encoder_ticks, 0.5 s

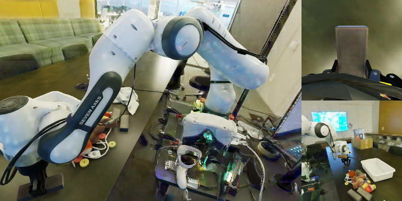R joints 34 60 8 -80 -13 141 4, 549 468 57, 3 0 -100, 70 -72 2, 48. Camera 181 650 622, 17 -84 -52, -95 -28 14
2435,2729,2140,1143,1896,3647,2098,48

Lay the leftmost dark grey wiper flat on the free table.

2446,2808,2150,1268,1915,3588,2114,9
